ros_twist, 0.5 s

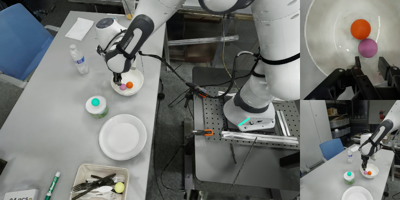R 592 -140 30, -1 2 -100, -14 99 2, 36. Camera 378 403 776, 5 -51 -86, -100 -9 0

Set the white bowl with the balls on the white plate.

twist: {linear: {x: -0.028, y: -0.145, z: 0.019}, angular: {x: 0.38, y: 0.05, z: 0.01}}
gripper: {position: 0.036}
